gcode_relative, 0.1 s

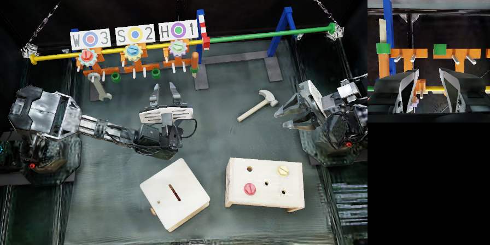R -20 -241 260, -8 77 -63, -43 -59 -68, 37. L 137 67 192, 96 5 -26, -5 100 0, 31. Camera -309 23 1003, 37 -1 -93, -6 -100 -2

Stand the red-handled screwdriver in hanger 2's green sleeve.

T1 G91 G1 X0.0 Y0.0 Z0.0 A0.0 B0.0 C0.0 S37.4
T2 G91 G1 X0.8 Y-12.9 Z3.6 A-0.2 B-0.7 C0.0 S32.8
